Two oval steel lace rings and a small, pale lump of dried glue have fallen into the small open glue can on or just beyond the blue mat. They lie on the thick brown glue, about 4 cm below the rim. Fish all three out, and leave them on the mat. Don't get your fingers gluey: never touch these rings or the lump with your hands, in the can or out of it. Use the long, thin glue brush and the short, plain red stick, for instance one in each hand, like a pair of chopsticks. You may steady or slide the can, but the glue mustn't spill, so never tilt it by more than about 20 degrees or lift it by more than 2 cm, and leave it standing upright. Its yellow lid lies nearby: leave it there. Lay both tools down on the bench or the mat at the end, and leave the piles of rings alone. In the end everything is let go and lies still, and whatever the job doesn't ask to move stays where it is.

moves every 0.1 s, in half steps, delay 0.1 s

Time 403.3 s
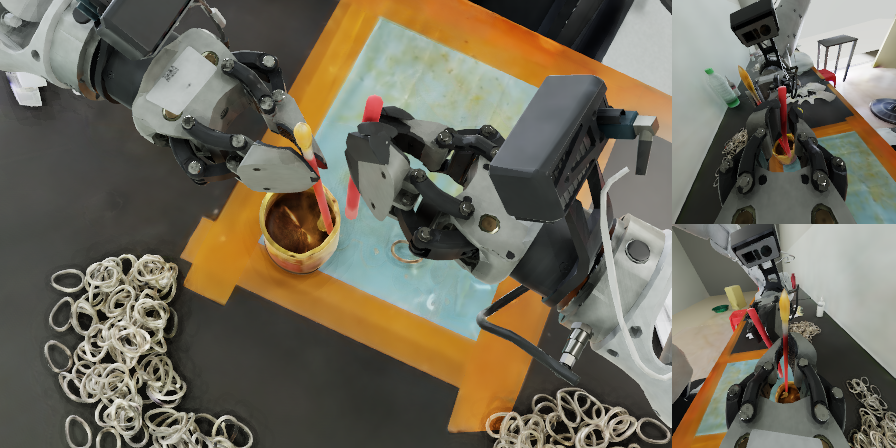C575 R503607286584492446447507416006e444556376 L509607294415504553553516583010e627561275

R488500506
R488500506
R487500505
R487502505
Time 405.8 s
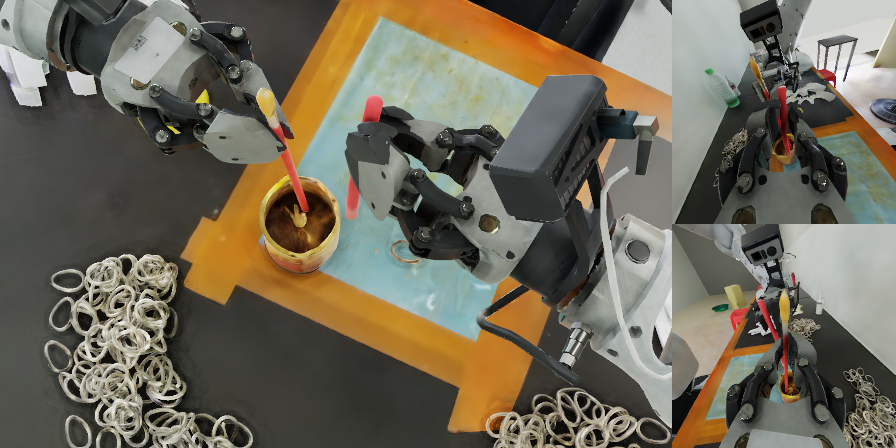C575 R497607291584493446446507416006e442555380 L509607294415504553553516583010e627561275

R486500494
R492496497
R496494500
R500484500 L495500503
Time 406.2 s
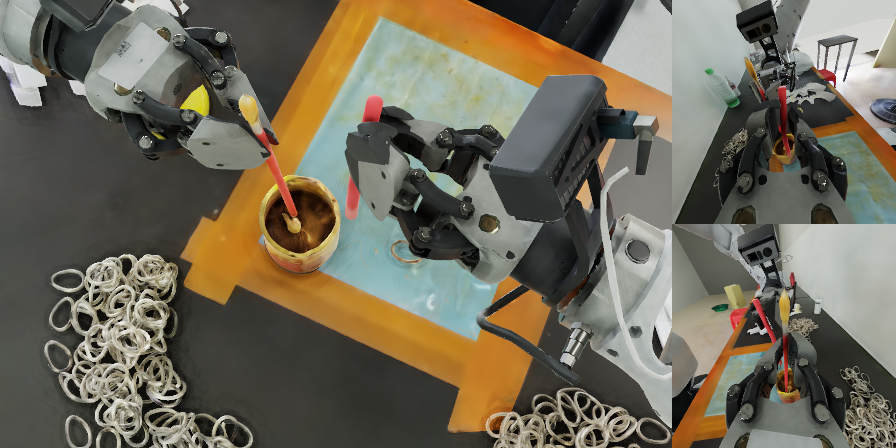C575 R495607290584493446446507416006e442554379 L509607294415504553553516583010e627561275

R501478497501498502495 L491500505
R503478487504498503495 L482500509
R502480478 L476500510
R505488475502500504495 L474502511
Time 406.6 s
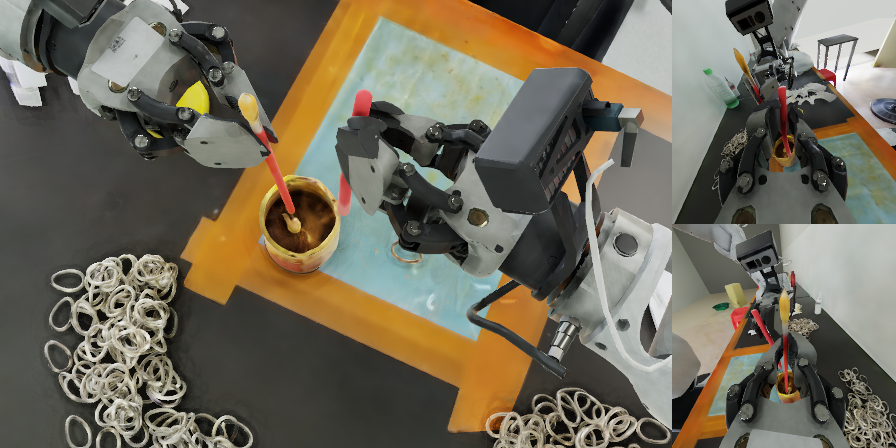C575 R495603288584495446447508416006e442552379 L506607295416504553553516583010e625562275

R510496472503500505495 L474506511
R509502475505500504495 L478516509
R508504480504498503495 L483522507
R503504489 L488528504
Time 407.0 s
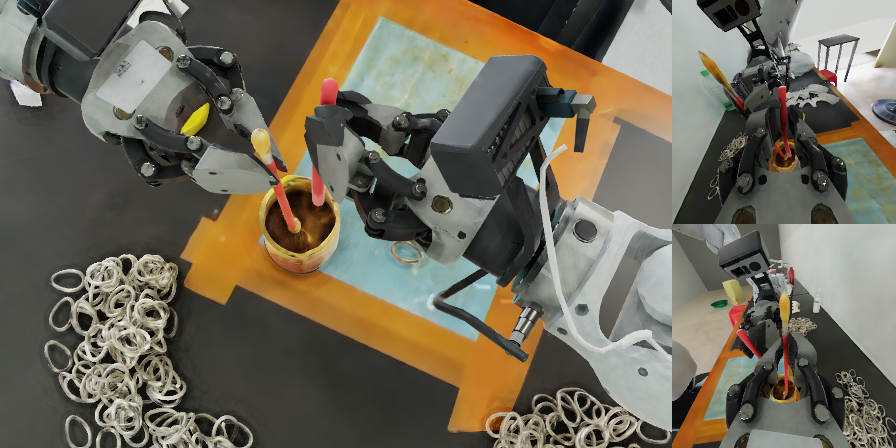C575 R497604283584499446447509416006e442551377 L502610297415504553553516583010e621564276

R502502495 L493528504
L496522502
Re502490490 L498518501
R502502499e502488490 L498516501
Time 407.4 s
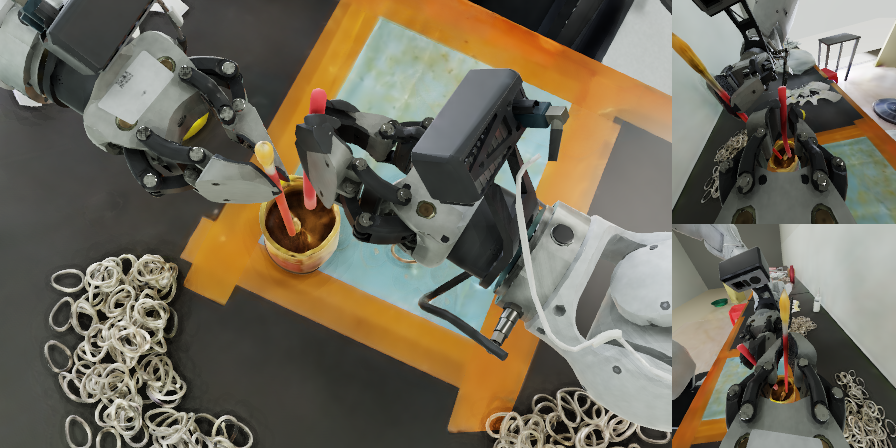C575 R497604283585499447447509416006e443551375 L501614297415504553553516583010e618566277

L499518503
L501516502
L501514502
R500504500 L498514501
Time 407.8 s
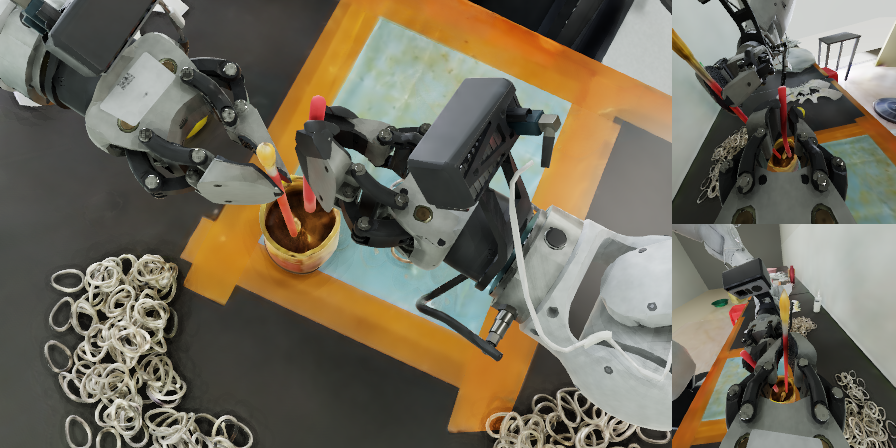C575 R497604283585499447447509416006e443550374 L501616297415504553553516583010e617567277

L498510501
L500506500
hold
hold
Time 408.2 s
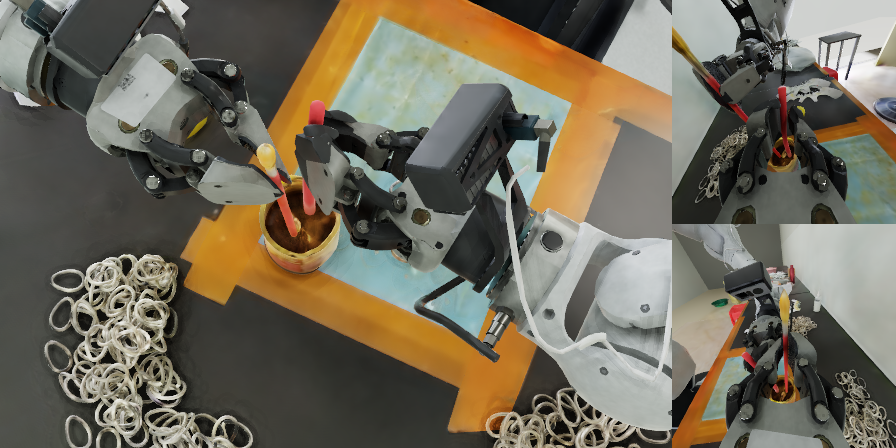C575 R497605283585499447447509416006e443551374 L501618297415504553553516583010e617568277

hold
R496502500 L495506503
R490504498 L491508505
R493508499 L491510505
R496514502 L494512501
R499512503 L496512500
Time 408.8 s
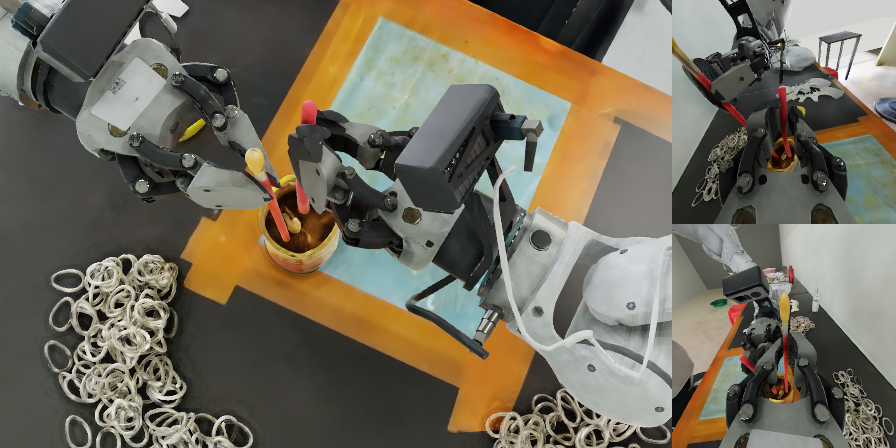C575 R496605282584499446447508416006e444551373 L500619298415504553553516583010e615569278

R501512502 L497510499
R502512504 L500510500
R503510505 L499510498
R503508505 L498506496
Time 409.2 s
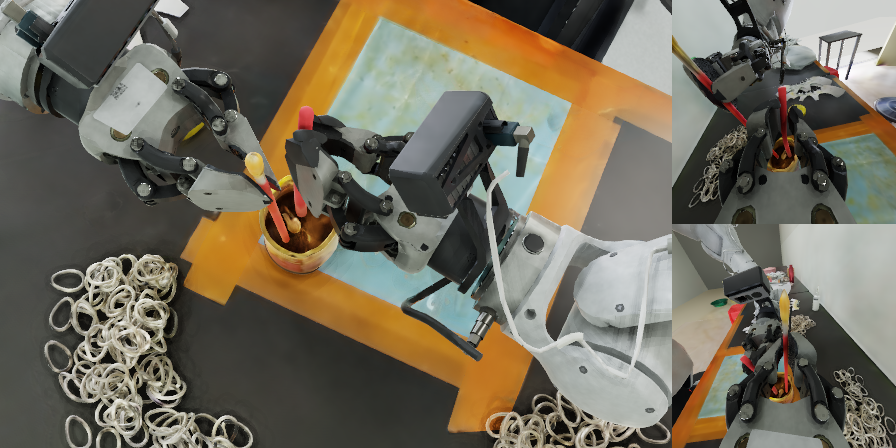C575 R496607282584499446447509416006e444552373 L499621298415504553553516583010e614570278

R505504504
R504502503e500492496
R502502504e500492496
hold
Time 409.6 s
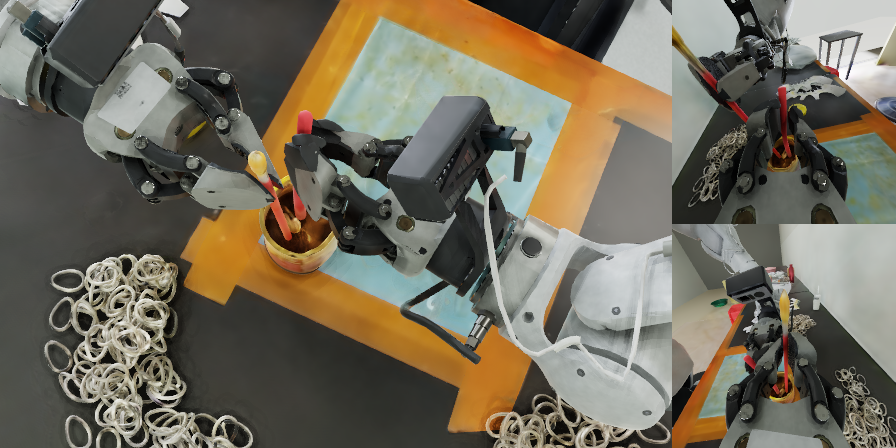C575 R496608283584499446447509416006e444552372 L499622298415504553553516583010e613570279

hold
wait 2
R501502502 L498500496
R502502504 L497500495
R503502505 L496500493
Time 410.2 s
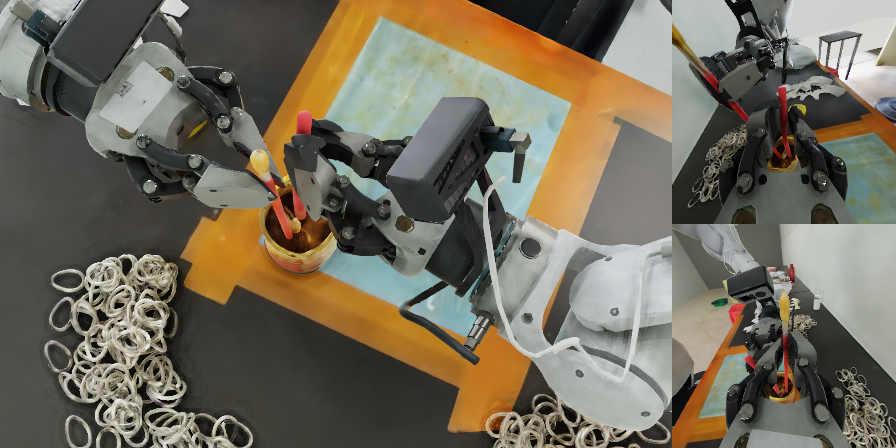C575 R497608283585499447447509416006e444552372 L499622297415503553553516583010e613570279

R501502506 L496500493
R500500504 L496500493
R502500504 L499498494
R502498504 L499496494
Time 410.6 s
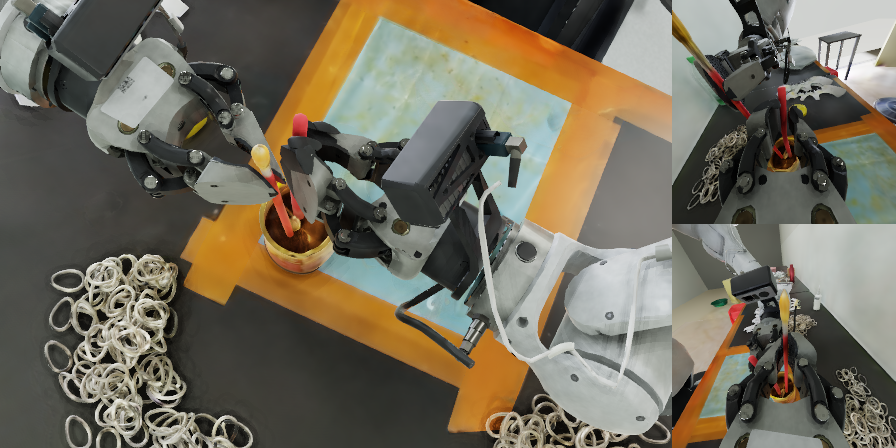C575 R497607284584499446447509416006e444551373 L499621297416503554554515583010e612570279

R501496502 L499494494
R501496502 L499492494
R501494502 L499490494
R501492502 L499488494
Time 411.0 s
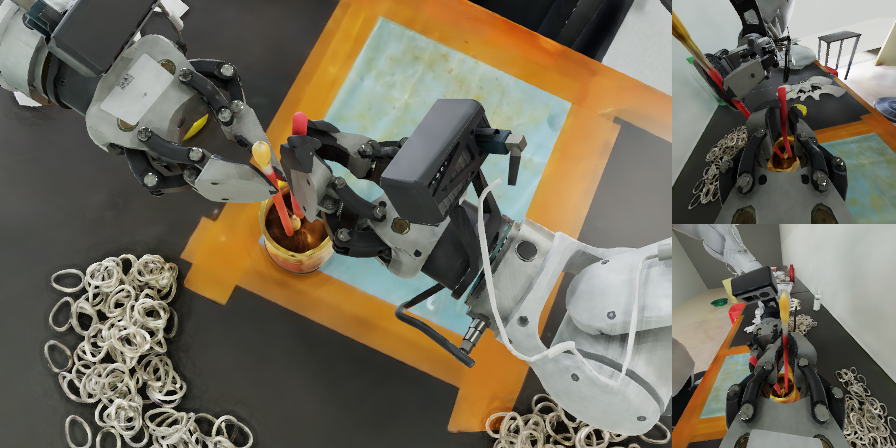C575 R497607284584499446447508416006e444550373 L499621297416504554554516583010e613570278

R501490502 L499486494
R501490502e498484496 L499486494
R501490502e498484496 L499486494
R503494501 L499490494
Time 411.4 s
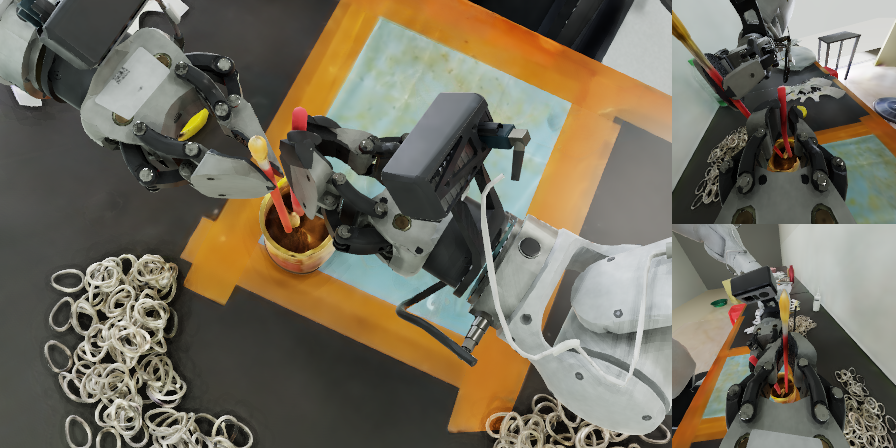C575 R496605284584499446447509416006e443549373 L499619297416504554554515583010e613569278

R503498501 L499494494
L499496494
L499496494
L499496494
L499496494
L500496496
L500498496
hold
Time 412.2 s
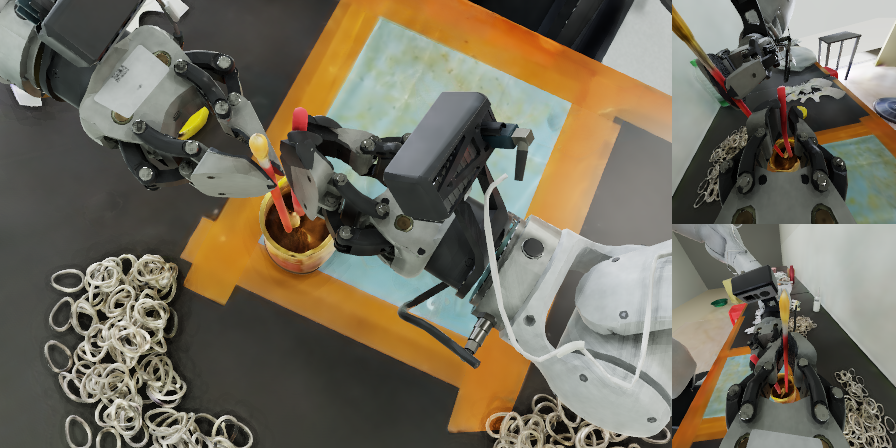C575 R496604284584499446447509416006e443548373 L499618297416504554553516583010e614569278

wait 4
R503496501 L500496500
R503492501 L500492500
R500488500 L500488500
R497486499 L502486499
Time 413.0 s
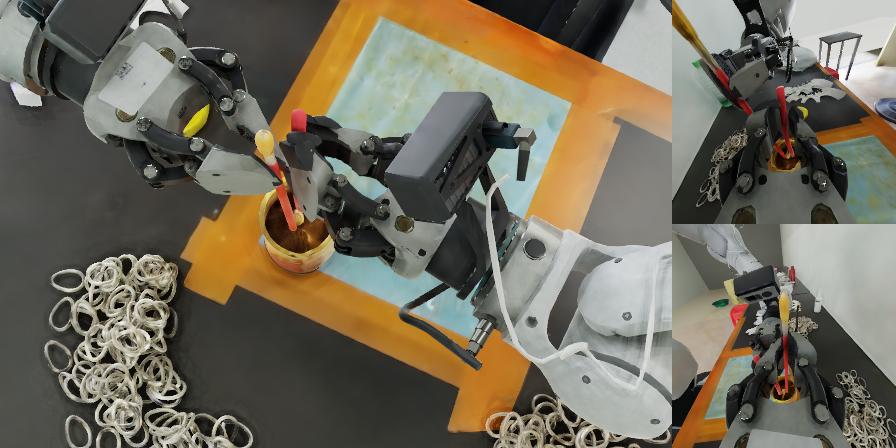C575 R497603284585499447447509416006e443547373 L498617296415504553553516583011e615568277

R498482501 L502480499
R500480500 L502478499
R500478500 L502476499
R500478500 L503476501
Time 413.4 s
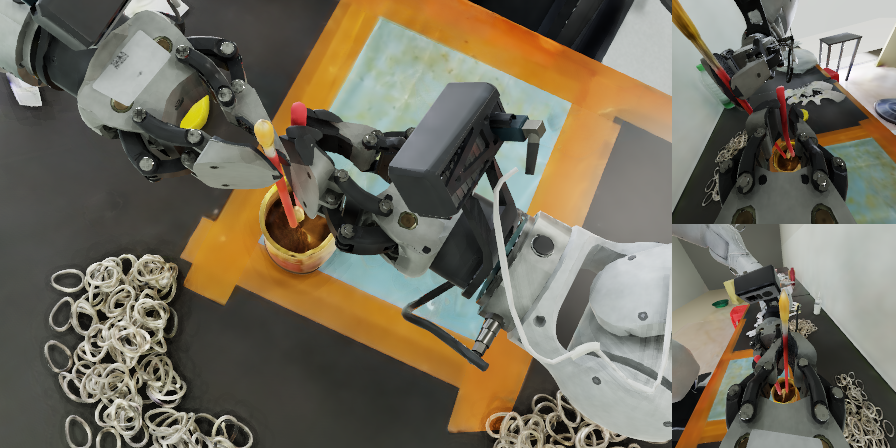C575 R498599284585499447447509416006e442545375 L499613296415504553553516583011e616566276

R500478500 L503478501
R498480501 L503478501
R497484499 L503482501
R497486499 L503486501
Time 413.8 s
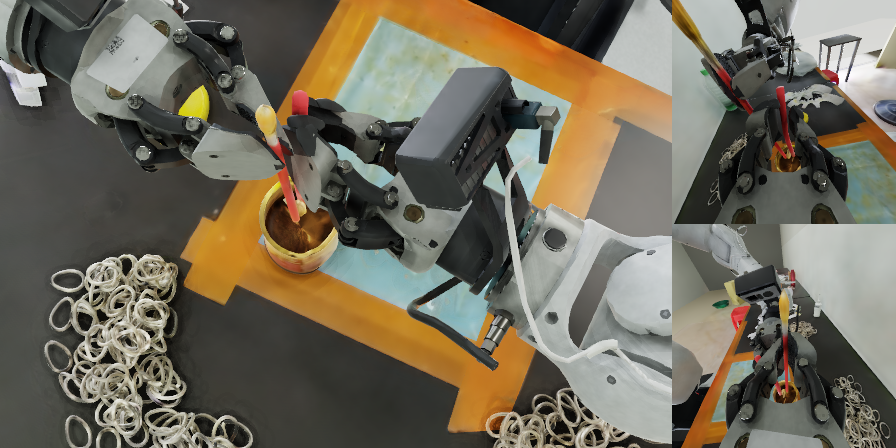C575 R498595284585498447447509416006e441542376 L499609296415504553553516583011e618565275

R498492501 L503492501
R497494499 L503494501
hold
hold
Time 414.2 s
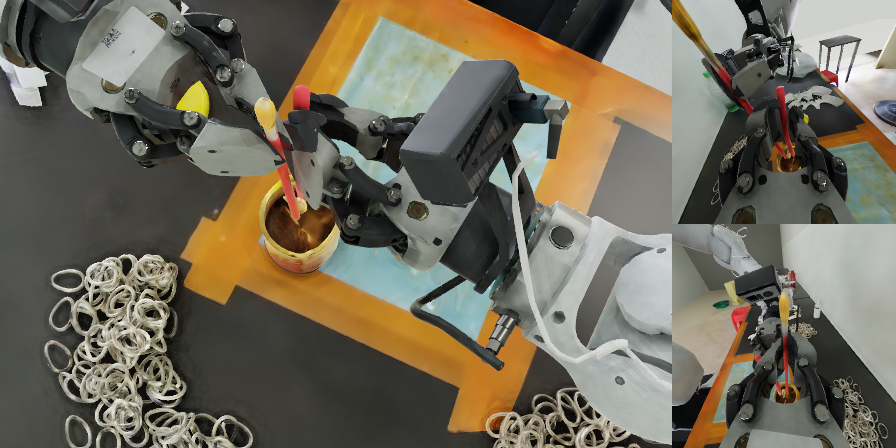C575 R498593283585499447447509416006e441541376 L499607295415503553553516583011e619564275

hold
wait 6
R501500502
L501500502
R505500502 L505500504
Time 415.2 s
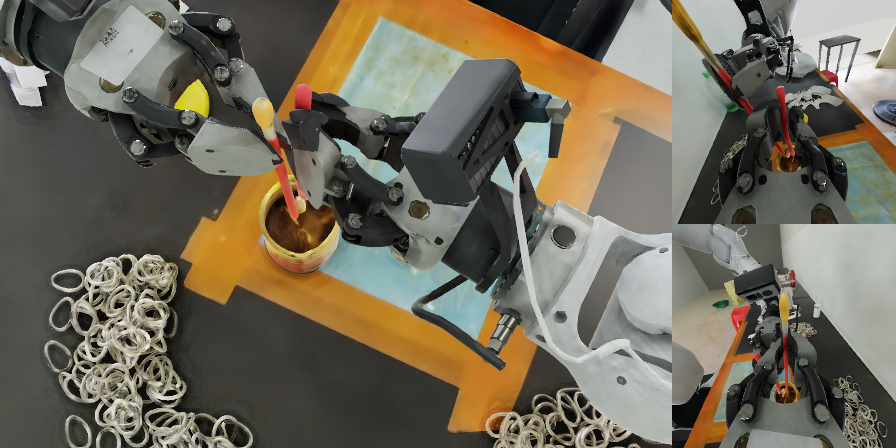C575 R498593284585499447447509416006e441541377 L499607296415504553553516583011e619564275

R508500503 L507500505
R510500506 L510502506
R513502507 L513502507
R515502508 L518504509
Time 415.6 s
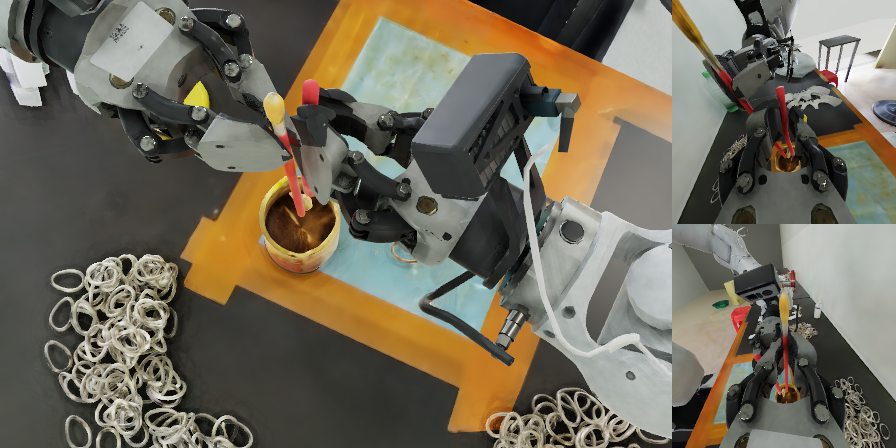C575 R500593284585499447447509416006e441541377 L501607296415504553553516583011e621563275

R518502509 L519502510
R520500512 L523504513
R523500513 L525502514
R523500513 L525504514
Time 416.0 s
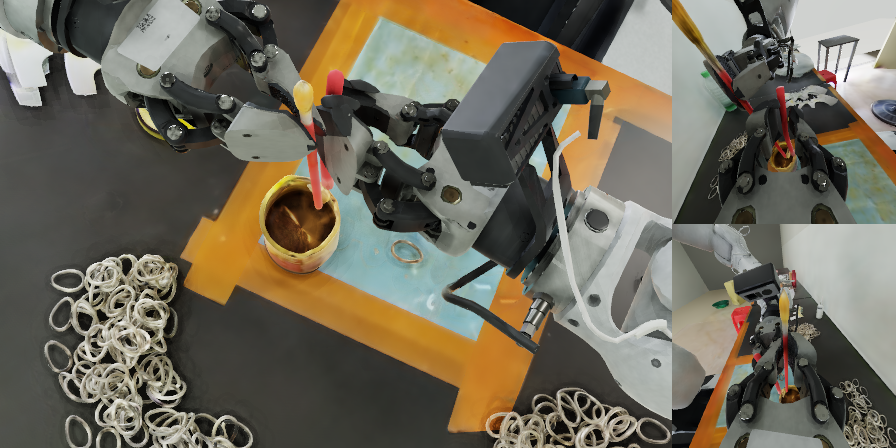C575 R503593286585499447447509416006e440541378 L505607298415504553553516583011e625562275

R524500512 L525502514
R523500510 L523502513
R522500511 L523502513
R518500509 L520504512
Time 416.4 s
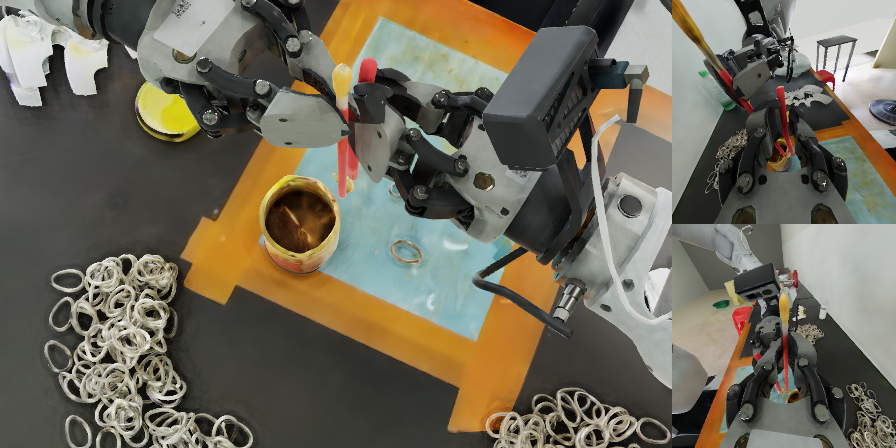C575 R508593288585499447447509416006e440541379 L510607300415504553553516583011e629562276

R515502508 L517504511
R513502507 L514504509
R510504506 L511506508
R509510504 L508512507
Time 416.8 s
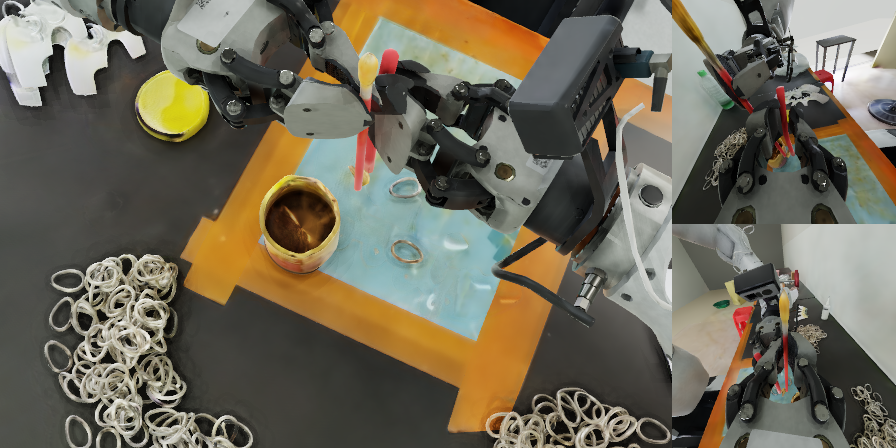C575 R510594290585499447447509416006e440541379 L512607302415504553553516583011e631561276

R506514503 L507516505
R506520503 L505522504
R503524501 L501526502
R503528501 L501532502
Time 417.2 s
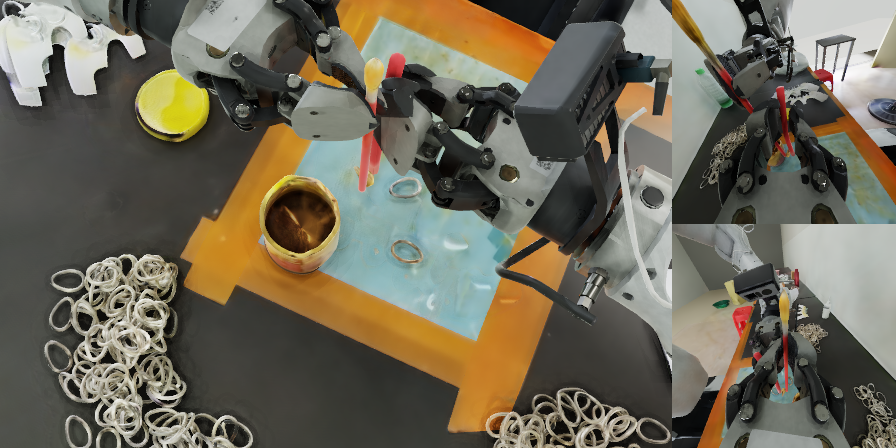C575 R511597290584499447447509416006e440543378 L513610302415504553553516583011e631563277

R503532501 L501534502
R503538501 L499540503e490528512
R501542502 L499544503e489530514
R501542502e507532496 L499542503
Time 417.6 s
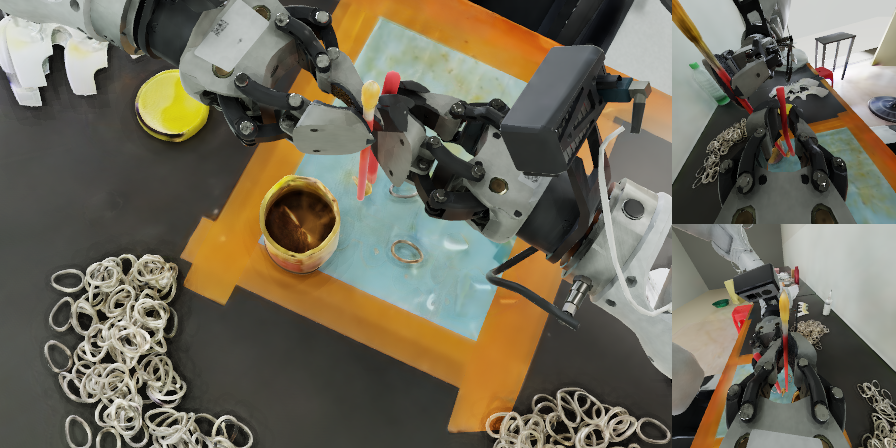C575 R511604290585499447447509416006e442547376 L513617302416504553553516583011e628566278

R503540501e507534496 L501542502
R502534499 L501538502
R503532501 L499536503
R503526501 L499530503
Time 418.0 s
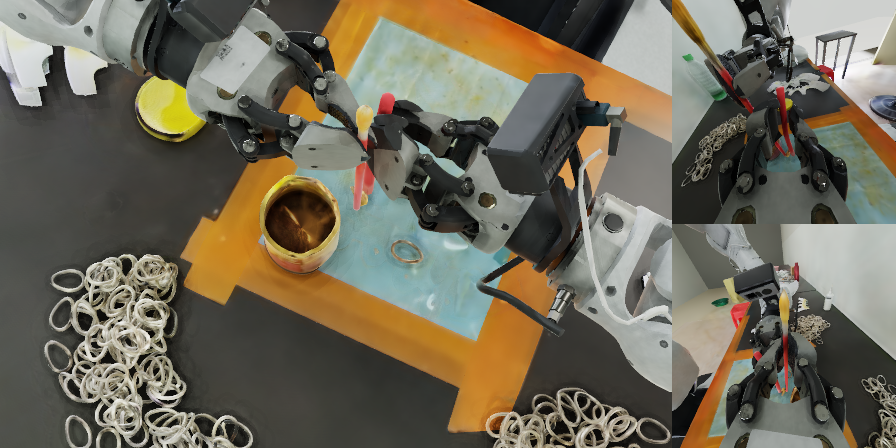C575 R511611290584499446447509416006e443552375 L513624302415504553553516583011e626570280

R504522500 L499526503
R504516498 L501520502
R503514501 L501516502
R503508501 L499510503
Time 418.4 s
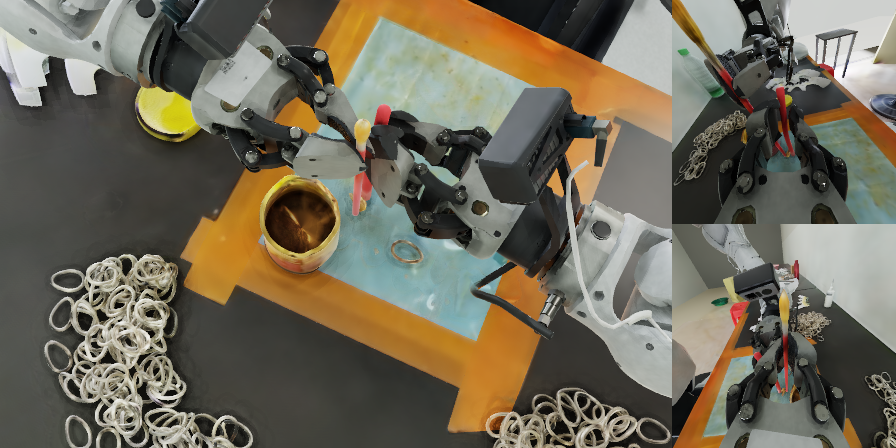C575 R511615290584499446447509416006e444554373 L513628302415504553553516583011e624572281

R503504501 L500508504
R501500497 L504504507
R500500496 L506504512
R499500494 L509502518
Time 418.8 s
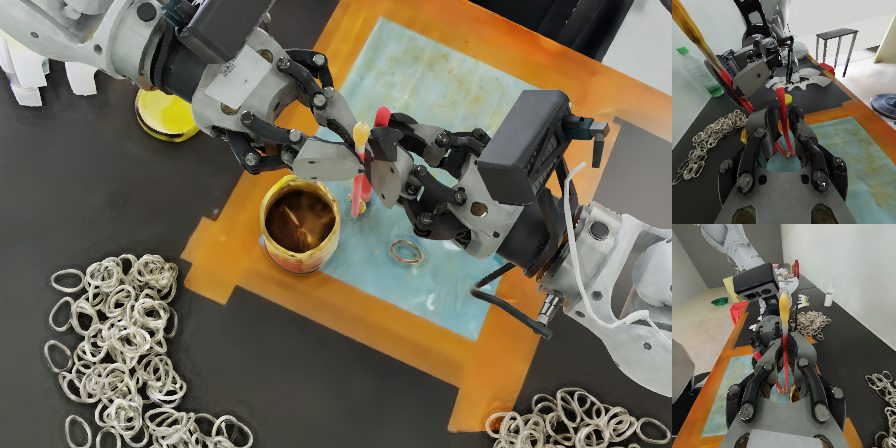C575 R511615290585499447447509416006e445555373 L513629302415504553553516583011e624572281

R498498492 L508502520
R499494494 L506500515
R500492496 L506500511
R500480496 L504488507
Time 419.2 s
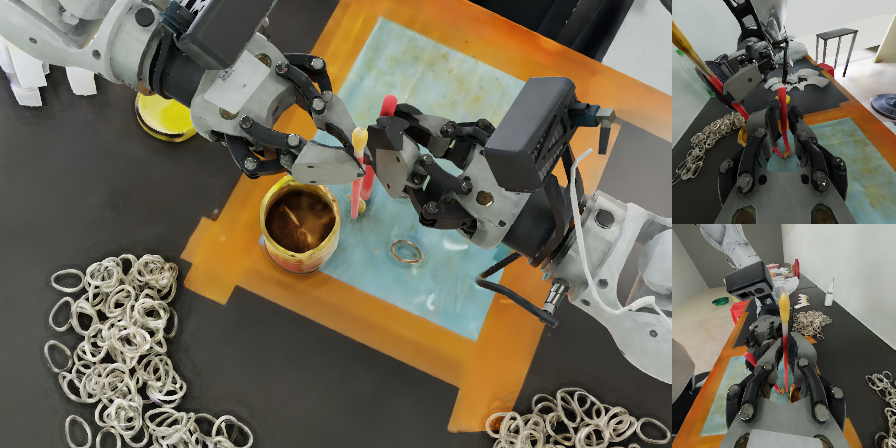C575 R511615290585499447447509416006e445554373 L514628304415504553553517583010e626572281

R498468496 L502476508
R497468495 L500472504
R497474495 L500476504
R498484496e493498513 L500488504
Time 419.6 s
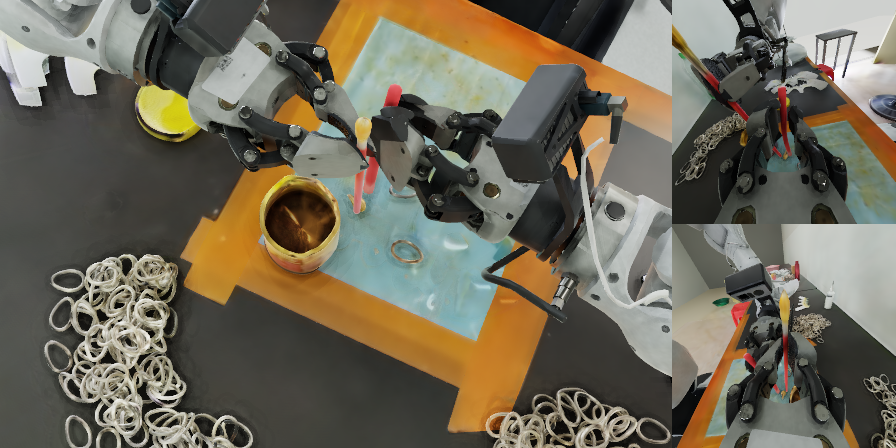C575 R511611289585499447447509416006e444553374 L515624304415504553553516583010e627570280

R498490496e497502511 L501494506
R498496496 L501500506
L500500504
L500500504
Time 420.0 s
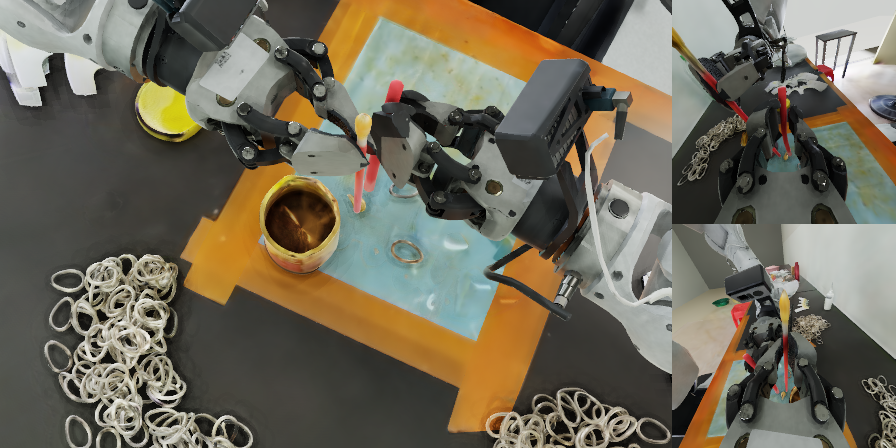C575 R511610289585499447447509416006e443552375 L514624305415504553553516583010e628569280

L500500504
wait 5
R500492500 L501496502
R500484500 L503490501
R498468501501502502495 L510480493
R498456501 L517472485499498498500
R494460501508506503495 L530476475501492493500
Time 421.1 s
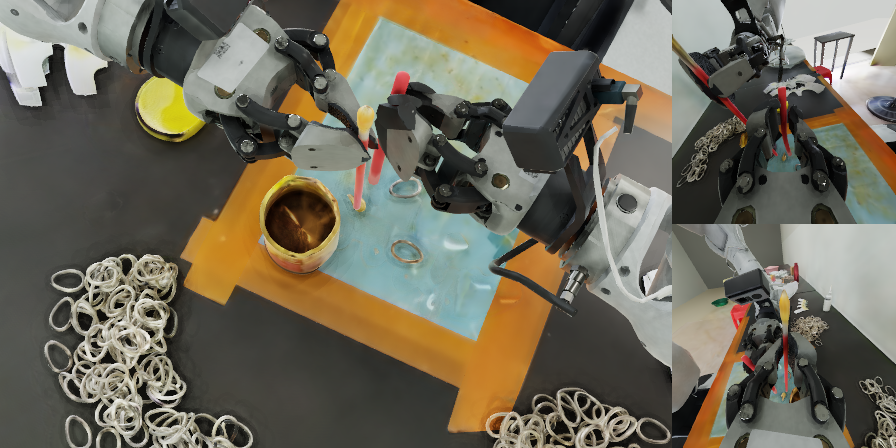C575 R511605289584500446446509416006e442549378 L516621304415504553553515583010e632567280

R490472503515512503495 L542482472504486487500
R485486510523518506495 L542490472507480478500
R482494514528520506495 L535494475509478473500
R481496515531522507495 L528494481509476473500
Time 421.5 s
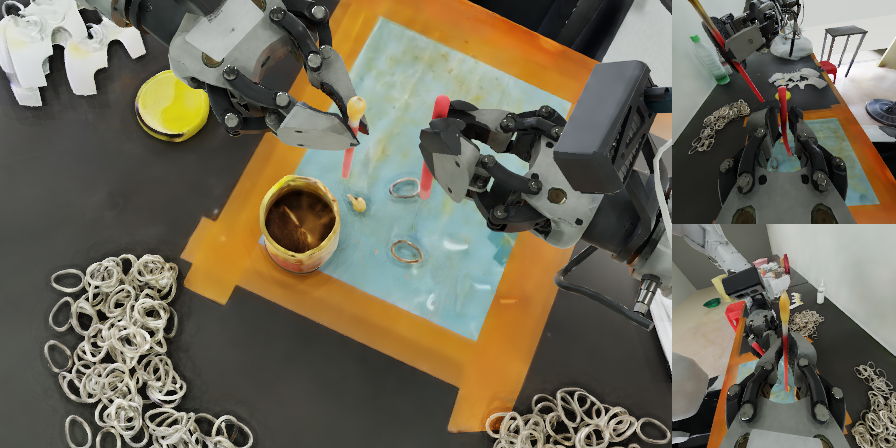C575 R508602290577513437436520426006e439542386 L524619299411515542543503590010e642561281

R480496513531522507495 L527494482507476474500
R481494515529522508495e493480556 L526494484509476473500
R481496515529522508495e495484552 L525494483509476473500
R482492514530522505495 L526494484509476475500
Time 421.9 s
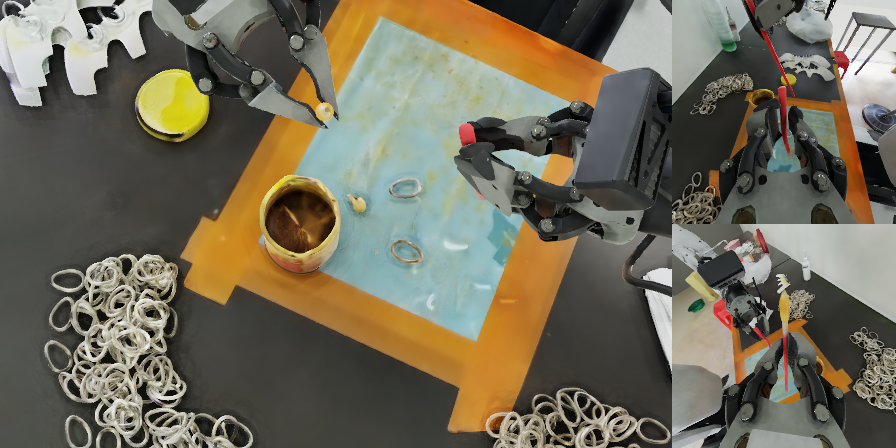C575 R503603293564532430423530444006e437537395 L529619295409532527525490596010e651554283

R481494512529520508495 L525494483509476475500e536478517
R482506514529520508495 L525498483509476473500
R482516514531522507495 L526502484509476473500
R483532515531522507495 L527514486509476473500
